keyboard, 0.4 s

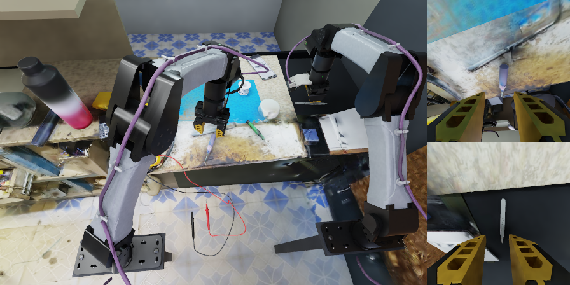R 393 553 542, 19 98 -3, 3 2 100, 32. L 5 526 353, -7 98 -20, 97 2 -25, 41. Camera 584, 3 86 51, 100 -3 0

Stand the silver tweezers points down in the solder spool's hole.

R> d1 f10 w3 i1 x1 L> x1
